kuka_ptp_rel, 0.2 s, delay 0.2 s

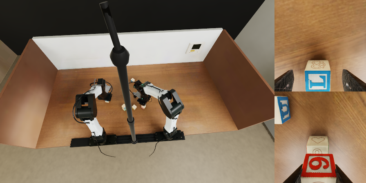R joints 31 101 69 -57 0 -14, 265 -81 71, -1 0 -100, 72 -69 -1, 30. L joints -1 104 61 -37 1 13, 348 237 38, 18 -4 -98, -24 -97 -1, 61. Camera -171 0 995, 52 -3 -86, -7 -100 0

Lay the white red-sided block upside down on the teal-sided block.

R: PTP_REL {A1 0.08, A2 0.32, A3 -0.56, A4 0.85, A5 0.00, A6 0.08}
R: GRIP(19.3)
L: PTP_REL {A1 -0.11, A2 0.10, A3 0.24, A4 -0.24, A5 -0.10, A6 -0.27}
L: GRIP(62.2)
